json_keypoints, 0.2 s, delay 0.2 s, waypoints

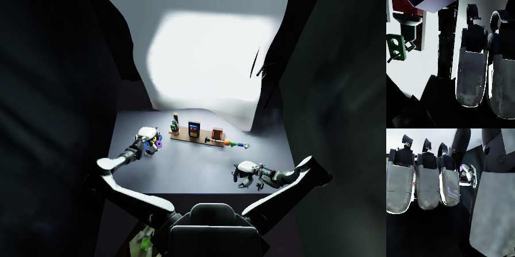R 234 -177 74, -56 73 -40, -83 -52 20, 20, tips 43 100 72, 45 52 77, 22 79 11, 36 77 -2, 48 76 -19. L 428 291 113, 1 -58 -81, 100 1 1, 44, tips 15 -108 83, 20 -37 84, 16 -73 18, 32 -72 8, 49 -71 -4. Camera -127 50 1248, 51 3 -86, 6 -100 0
{"right": {"points": [301.1, -264.2, 122.7, 251.0, -166.6, 70.0, 217.5, -187.7, 78.3], "thumb": [42.8, 99.9, 72.1], "index": [45.3, 52.4, 77.3], "middle": [22.5, 78.7, 10.9], "ring": [35.7, 77.5, -2.3], "little": [47.5, 76.5, -19.0]}, "left": {"points": [426.6, 360.6, 210.2, 460.4, 291.2, 112.9, 396.3, 290.5, 112.3], "thumb": [15.3, -108.3, 83.2], "index": [19.6, -37.5, 84.0], "middle": [15.6, -73.1, 17.9], "ring": [32.0, -72.2, 7.6], "little": [48.7, -71.3, -3.5]}}

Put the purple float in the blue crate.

{"right": {"points": [301.1, -264.3, 122.8, 253.1, -165.5, 69.2, 215.1, -189.6, 78.6], "thumb": [42.8, 99.8, 72.1], "index": [45.2, 53.4, 76.9]}, "left": {"points": [431.9, 409.2, 186.9, 479.3, 336.7, 100.6, 434.3, 323.5, 99.7]}}
